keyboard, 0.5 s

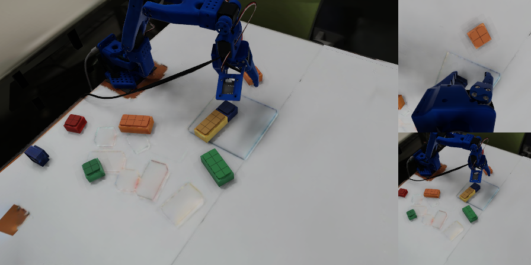R 23 487 482, 2 100 0, 98 -2 -19, 47. Camera 536, -9 80 59, 99 11 0

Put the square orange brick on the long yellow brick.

> d16 r5 w28 k1 q20
